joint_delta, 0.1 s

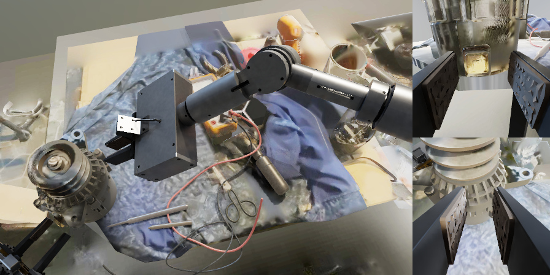R joints 158 -119 -104 -33 56 46 -49, 469 275 163, 14 77 -63, 98 -19 0, 20. L joints 85 91 -81 -28 25 -79 -28, 403 435 26, 64 -77 2, -77 -64 -3, 40. Camera 196 187 647, 47 -13 -87, -26 -97 0

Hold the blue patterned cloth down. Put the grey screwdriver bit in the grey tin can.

R500500500500500500500499 L516495500475499511484499
